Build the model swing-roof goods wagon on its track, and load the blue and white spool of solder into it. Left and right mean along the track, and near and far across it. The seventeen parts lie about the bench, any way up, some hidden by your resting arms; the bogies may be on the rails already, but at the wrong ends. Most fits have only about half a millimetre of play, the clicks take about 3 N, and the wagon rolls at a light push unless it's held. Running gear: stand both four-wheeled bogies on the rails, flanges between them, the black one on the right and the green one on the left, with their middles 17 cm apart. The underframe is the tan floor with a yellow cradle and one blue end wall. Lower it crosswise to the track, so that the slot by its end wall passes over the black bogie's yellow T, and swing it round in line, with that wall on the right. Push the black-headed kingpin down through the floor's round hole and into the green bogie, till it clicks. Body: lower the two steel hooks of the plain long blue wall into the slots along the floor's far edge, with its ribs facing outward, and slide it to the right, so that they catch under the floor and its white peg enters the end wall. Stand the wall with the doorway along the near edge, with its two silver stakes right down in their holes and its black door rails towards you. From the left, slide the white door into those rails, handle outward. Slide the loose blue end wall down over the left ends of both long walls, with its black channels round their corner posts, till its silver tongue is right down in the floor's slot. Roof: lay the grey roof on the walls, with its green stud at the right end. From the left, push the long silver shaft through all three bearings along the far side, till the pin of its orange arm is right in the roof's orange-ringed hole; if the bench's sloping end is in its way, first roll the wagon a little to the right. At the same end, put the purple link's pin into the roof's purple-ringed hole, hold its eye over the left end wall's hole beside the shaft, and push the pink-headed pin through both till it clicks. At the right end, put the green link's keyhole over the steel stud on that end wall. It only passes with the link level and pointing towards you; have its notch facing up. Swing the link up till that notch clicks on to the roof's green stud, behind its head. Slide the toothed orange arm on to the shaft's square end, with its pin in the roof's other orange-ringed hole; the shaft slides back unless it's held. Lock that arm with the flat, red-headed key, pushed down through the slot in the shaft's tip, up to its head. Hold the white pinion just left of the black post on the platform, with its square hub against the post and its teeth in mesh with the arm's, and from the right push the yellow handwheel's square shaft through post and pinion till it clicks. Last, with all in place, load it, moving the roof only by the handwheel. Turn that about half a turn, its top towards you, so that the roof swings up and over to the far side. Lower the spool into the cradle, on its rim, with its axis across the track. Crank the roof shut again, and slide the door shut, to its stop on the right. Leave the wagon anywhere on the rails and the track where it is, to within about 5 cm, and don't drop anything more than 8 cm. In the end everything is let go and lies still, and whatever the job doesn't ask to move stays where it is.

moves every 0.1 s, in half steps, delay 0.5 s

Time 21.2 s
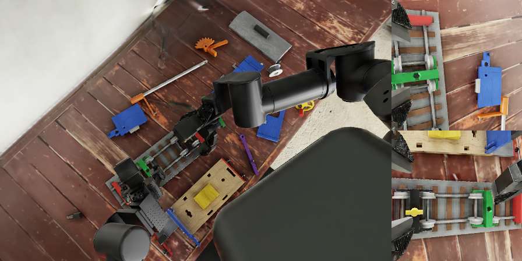C574 R499714299471593476435499576075e593634323 L458713272473587542584500554069e471637166

R508512445505496491500 L451474482502524504500e474460481
R510514443511498488500 L451470479501532501500
R504510455507498493500 L451476482500518506500
R507510460505498494500 L454476484500520506500
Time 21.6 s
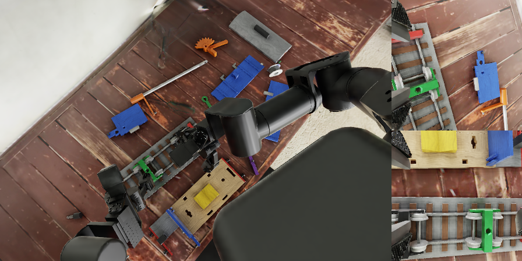C574 R502717285479596483433499575078e584638318 L448708267481586548593500536069e462627161

R510514460508500491500 L458476480501532501500
R527522424505498486500e499544390 L431468474502534507500
R532524425507498484500e495534397 L437470474502536504500
R528522435505498486500e490522417 L446474476500536503500
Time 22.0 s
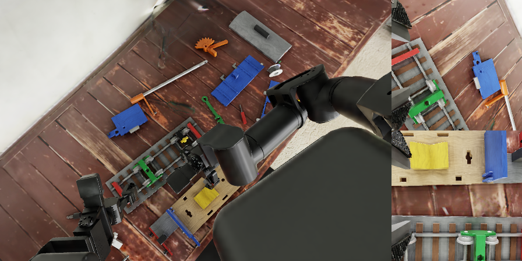C574 R503719273486598487432500573078e577643311 L438703263487585551598503520069e456618156

R521522448504498487500 L446476476500532506500
R512516464505498491500 L454476482502532504500
R512512464504498493500 L457480482503532503500
R512512467504498493500 L458482483502532504500
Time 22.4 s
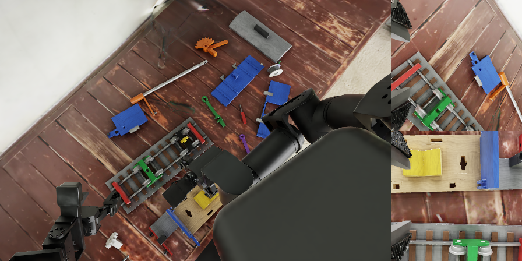C574 R504720267490599494432497573078e574648298 L430698258501585553600502494069e452609153

R512512470504500493500 L461484483500532503500
R509510473504500493500e504504452 L467482488503532503500
R511508474503500494500e508504453 L473486494503528503500
R509508481 L483492498500518503500
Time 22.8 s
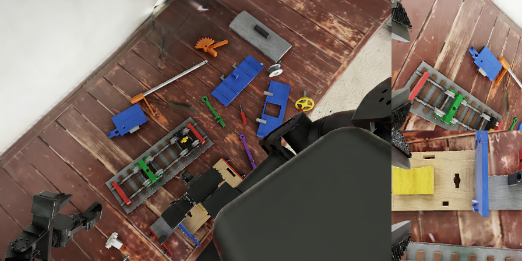C574 R506722259496600497431499572078e572650286 L421693254513584553595505470069e449604153

R505506491 L486492500501518501500
L489490498501520501500
Re523502470 L484492496501520501500
R501500496e529502461 L493494502501512501500e500514514
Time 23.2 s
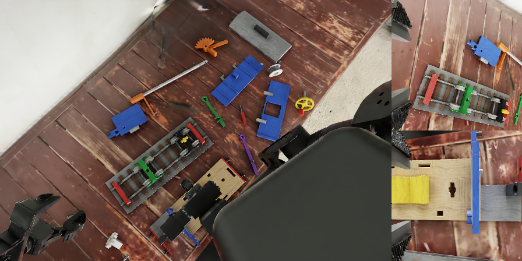C574 R507724254499600500431499572078e571651279 L415691250523584549586507449069e448604155

R510504493 L492494503501510501500
L492492500503518500500
L486492498501520501500
Re516500477 L487494502501512501500
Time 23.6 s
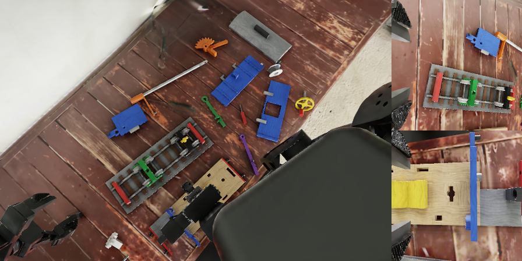C574 R507724253499600501430498572078e572651276 L412689249529584545577507437069e447606159

Re516500477 L496496504
R504500496 L502498504
L502498504
L502498504
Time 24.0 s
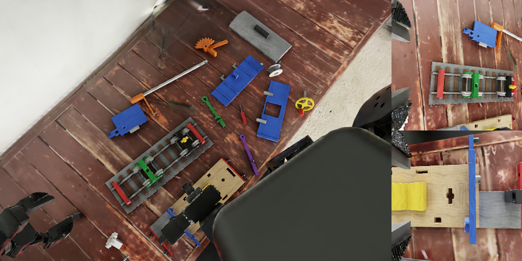C574 R508724252500600500431500572078e575652272 L411689248533584542570508429069e446608162

L502498504
hold
hold
hold
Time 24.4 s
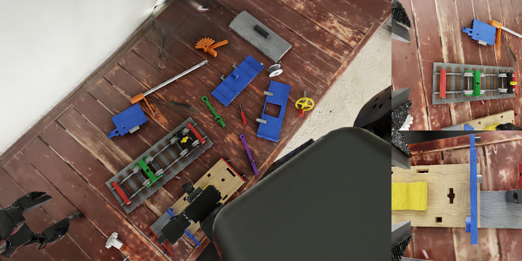C574 R508725253500600500431500572078e576652271 L410688248533584542569509428069e446608164

hold
R500518500
R499532501
R502534504
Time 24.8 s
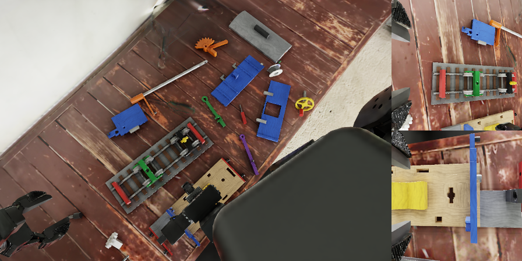C574 R508724253500600500431500572078e577652270 L410688249534584542569509428069e446608164

R499526504
R500516503
R499512504
R500514503
R499516504
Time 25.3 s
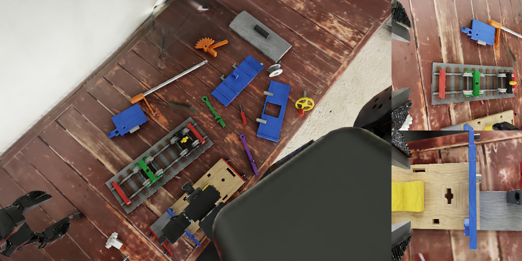C574 R508729252500600499431501572078e576652270 L410688249534584542569509428069e446608164

R500516503
R499514504
R500510503
R499506504503498500460
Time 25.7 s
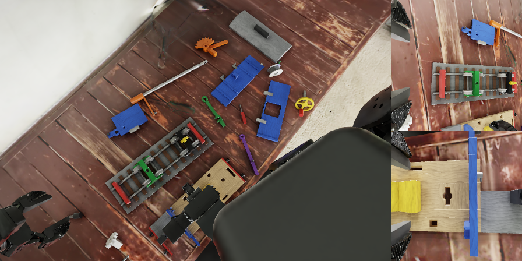C574 R508732252500600499431501572078e576651271 L410688249534584542569509428069e446608164

R499504504501498499460
R499502504500500500460
R499500504500500500460
R501502501500500500460
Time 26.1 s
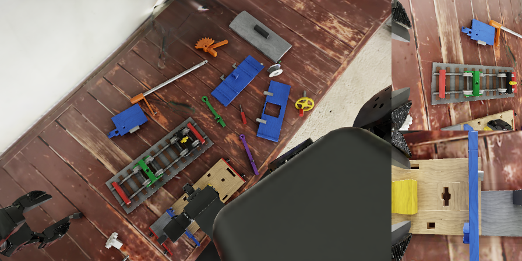C574 R508735252500600500431500572078e575651271 L410688249534584542569509428069e446608164

R501502501500500500460
R500466506500498500460
R499432510500494500490
R472416542502480504490
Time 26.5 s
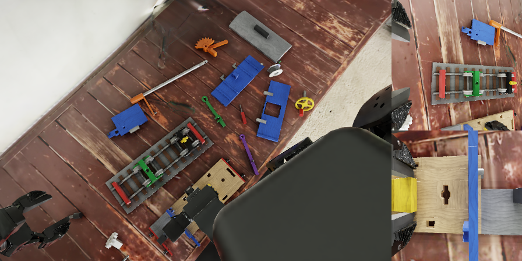C574 R508735252500600500431500572052e574651272 L410688249534584542569509428069e446608164

R458418568502466504490e494492582
R456424590503462506490e505488585
R460428583499464504490
R459440579500466506490
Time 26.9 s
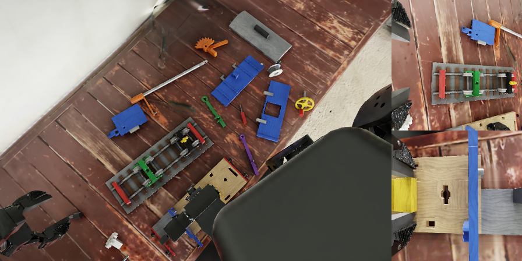C574 R510729253503600499430502571052e574651278 L410688249534584542569509428069e446608164

R460452572502468507490
R472466553502476504490
R469476556502474504490e487466570
R465482563502466504490e487456581
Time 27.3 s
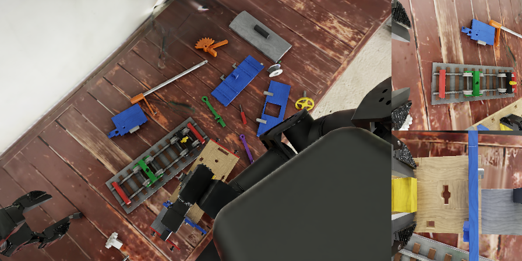C574 R504715267503600499413503550052e573649293 L410688249534584542569509428069e446608164

R471482557504478504490
R475486550502476504490
R473492555500466503490
R466490577504464504490
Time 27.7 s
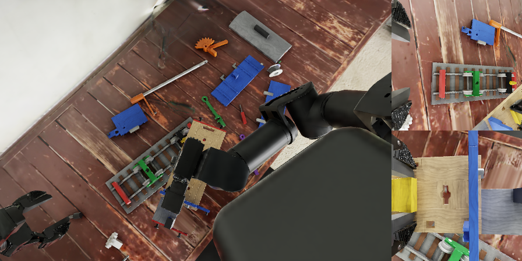C574 R500710278503600498405503530052e572644308 L410688249534584542569509428069e446608164

R463490575502462504490e488448560
R470492567502462504490e486448556
R471492569504462504490
R475494559501462501490
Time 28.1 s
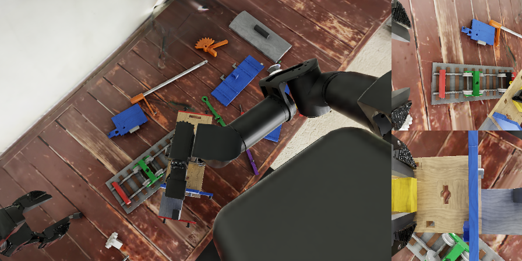C574 R496709289502600499400502508052e571637319 L410688249534584542569509428069e446608164

R476494557501462501490
R478492553503464503490
R480494547503464503490
R481496540501462501490
